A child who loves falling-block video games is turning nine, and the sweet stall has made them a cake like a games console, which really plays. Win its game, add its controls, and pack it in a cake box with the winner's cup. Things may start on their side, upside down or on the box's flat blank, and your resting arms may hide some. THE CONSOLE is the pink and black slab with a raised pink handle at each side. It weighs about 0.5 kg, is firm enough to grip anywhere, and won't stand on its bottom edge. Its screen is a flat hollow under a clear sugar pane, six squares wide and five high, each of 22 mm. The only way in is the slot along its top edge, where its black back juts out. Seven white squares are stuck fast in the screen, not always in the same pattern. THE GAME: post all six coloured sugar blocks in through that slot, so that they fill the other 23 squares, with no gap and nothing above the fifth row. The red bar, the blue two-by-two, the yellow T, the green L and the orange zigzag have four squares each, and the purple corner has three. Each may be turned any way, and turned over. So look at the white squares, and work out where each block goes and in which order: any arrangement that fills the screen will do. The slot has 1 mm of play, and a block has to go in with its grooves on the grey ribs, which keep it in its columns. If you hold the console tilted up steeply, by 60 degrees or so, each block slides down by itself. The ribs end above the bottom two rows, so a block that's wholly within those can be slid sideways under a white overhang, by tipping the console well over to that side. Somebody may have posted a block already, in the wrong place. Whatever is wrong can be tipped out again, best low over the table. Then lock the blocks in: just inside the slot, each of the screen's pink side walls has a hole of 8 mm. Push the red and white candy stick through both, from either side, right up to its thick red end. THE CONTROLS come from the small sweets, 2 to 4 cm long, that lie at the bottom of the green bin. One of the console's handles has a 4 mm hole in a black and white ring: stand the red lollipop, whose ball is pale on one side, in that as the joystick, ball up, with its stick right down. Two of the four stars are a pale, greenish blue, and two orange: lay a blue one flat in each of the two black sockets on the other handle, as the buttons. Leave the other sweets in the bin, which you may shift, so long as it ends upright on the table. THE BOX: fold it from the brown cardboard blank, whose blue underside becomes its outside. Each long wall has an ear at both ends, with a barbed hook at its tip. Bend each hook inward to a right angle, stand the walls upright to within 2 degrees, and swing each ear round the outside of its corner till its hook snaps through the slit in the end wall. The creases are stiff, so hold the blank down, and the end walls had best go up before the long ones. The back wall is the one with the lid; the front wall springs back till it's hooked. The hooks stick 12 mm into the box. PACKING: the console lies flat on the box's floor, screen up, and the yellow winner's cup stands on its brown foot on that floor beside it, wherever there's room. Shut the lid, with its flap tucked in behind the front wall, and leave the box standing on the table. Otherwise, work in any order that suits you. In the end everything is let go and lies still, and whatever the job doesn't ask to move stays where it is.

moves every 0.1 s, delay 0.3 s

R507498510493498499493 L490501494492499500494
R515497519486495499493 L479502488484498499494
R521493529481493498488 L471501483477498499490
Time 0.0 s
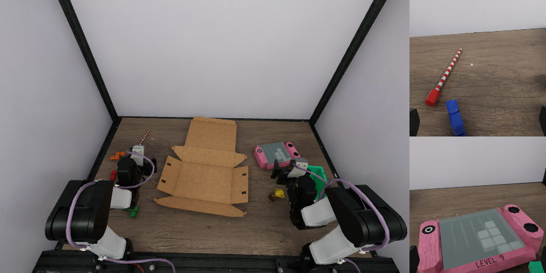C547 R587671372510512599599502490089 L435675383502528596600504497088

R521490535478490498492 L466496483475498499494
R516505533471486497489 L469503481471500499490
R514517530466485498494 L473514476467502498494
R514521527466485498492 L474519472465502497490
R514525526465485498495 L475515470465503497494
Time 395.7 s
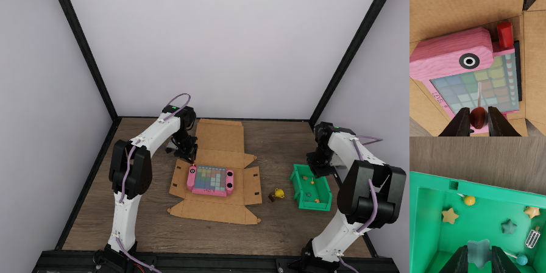C547 R615677359523597501509499400016 L488673373528595489533501594013

L499501496
L499501496
L499501496
L500505497
L500508497497500501500
L500510497497501501500
L501512498497501501500
L501512499
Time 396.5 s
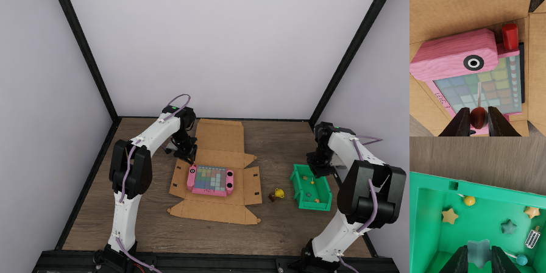C547 R615677359523597501509499400016 L488674372528595488533502594013

L501509499
L502508500
L502508501
L502506502
L503504502
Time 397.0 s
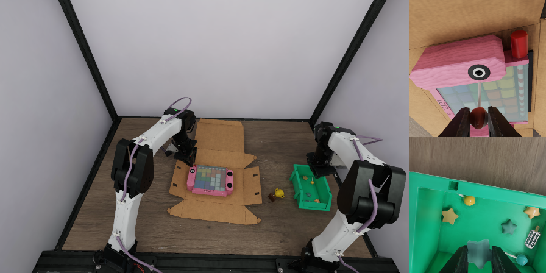C547 R615677359523597501509499400016 L488678371526595484533506594013

L503502502
L503502502
L502502501
L502502501
L502502501
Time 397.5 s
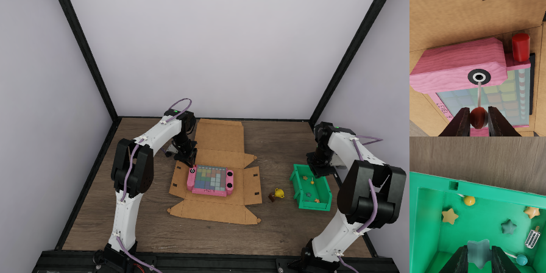C547 R615677359523597501509499400016 L488679371526595484533506594013

L502501501
L502502501
L502502501
L502502501
L502501501
L502501501
L502501501
L502501501
L502501501
L502501501
L502501501
L502501501
L502501501
L502501501
L502501501
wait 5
L501500498
L500500497
L500500497
L500499498
L500497499
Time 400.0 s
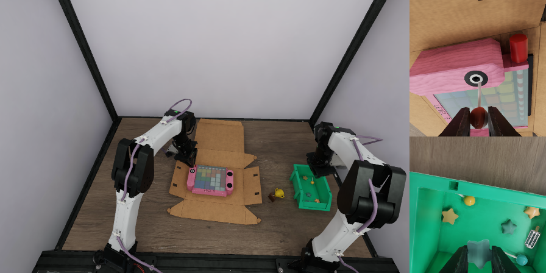C547 R615677359523597501509499400016 L488680372527595485533506594013

L500496499
L500496499
L500496499
L500496499
L500496499
L500496499
L500496499
L500496500
L500496500
L500496500
L500496500
L500496500
L500496500
L500496501
L500496501
L501496501
L501496501
L501496501
L500496501
L500496501
L500496501
L500496501
L501499501
L501502501
L501505500
L500506500
L500504501
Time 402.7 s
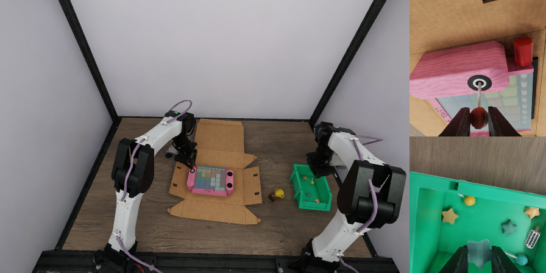C547 R615677359523597501509499400016 L488681371526595484533507594013

hold
L501498501
L501497501
L500497501
L500497501
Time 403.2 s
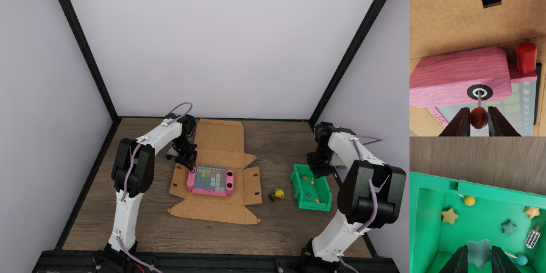C547 R615677359523597501509499400016 L488683371526595484533507594013

L500497501
L500497501
L500497501
L500497501
L501497500
L501497500
L500498500
L500499501
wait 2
L500502500
L500505500
L500508500
L500509500
L500507501
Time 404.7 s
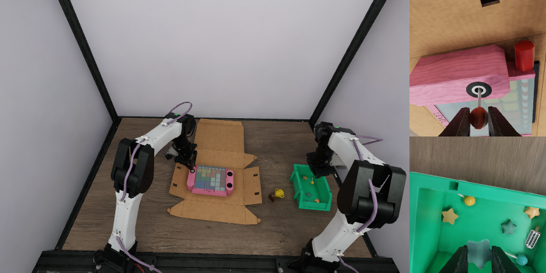C547 R615677359523597501509499400016 L488683371527595484533506594013

L501504501
L500503501
L500503500
L500503499
L500503499
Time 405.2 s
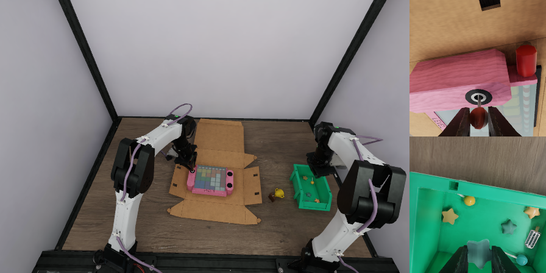C547 R615677359523597501509499400016 L488685371527595485533506594013

L500503499
L500502499
L500502499
L500502499
L500502499
L500502499
L500502499
L500502499
L500502499
L500502499
hold
hold
hold
L500501499499500500518
L500501499499500500518
L500501500499500500513
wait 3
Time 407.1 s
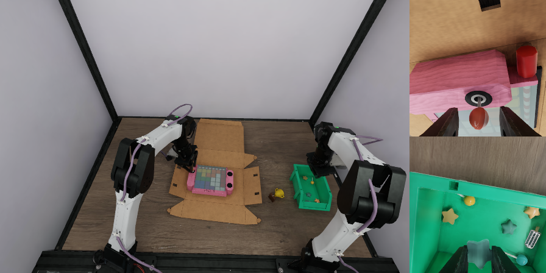C547 R615677359523597501509499400016 L488685371527595485533506594030

L500486501
L500472500
R487497500500498500500 L495462501501506500500
R474493501500495500500 L489459500503513501500
R461490502500492500500 L483472496502518502500
R453486501501491500500 L480485493502520503500
R454482500502492500500 L476494495502519504500
R456480500502492500500 L476496498503519504500
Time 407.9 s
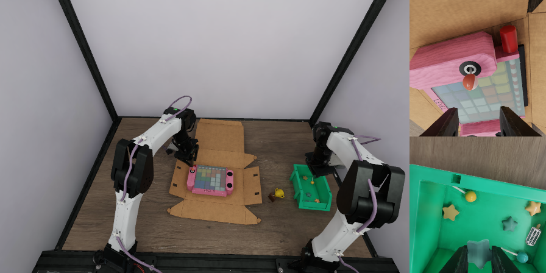C547 R612677359523597501512498401016 L489675372528595487539501592030

R456479501503492500500 L476496500504519504500
R455482501502492500500 L477496501505520504500
R455485499502491500500 L477495501505520503500
R455486499501491499500 L477495502506520503500
R456488499501491499500 L476494502506520503500
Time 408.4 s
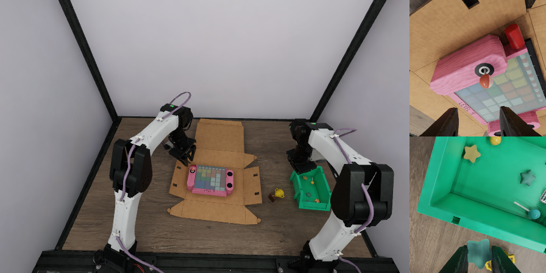C547 R594674361522597504527498404016 L484673371524596483559500581030

R455490500501490499500 L476494501506520503500
R455495501500489499500 L476494499505520504500
R456500500498489499500 L476494498505520504500
R456503501498489499500 L475495498505520504500
R456503501498488499500 L475496497505520504500
